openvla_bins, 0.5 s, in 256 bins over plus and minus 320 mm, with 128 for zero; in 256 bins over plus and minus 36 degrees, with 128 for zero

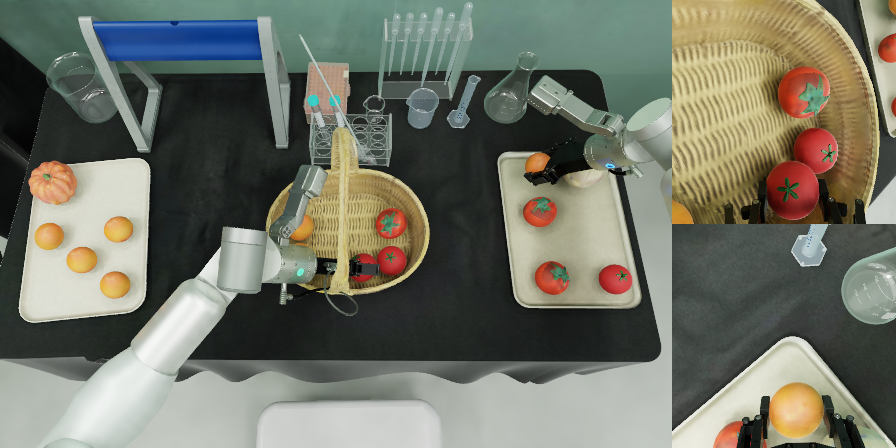R 370 -105 880, -25 3 97, 63 -75 19, 49. L 38 75 831, 64 11 76, 76 1 -65, 47. Camera 857, -2 -35 -93

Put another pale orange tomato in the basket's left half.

102 132 102 147 93 135 25 126 126 126 130 127 130 224
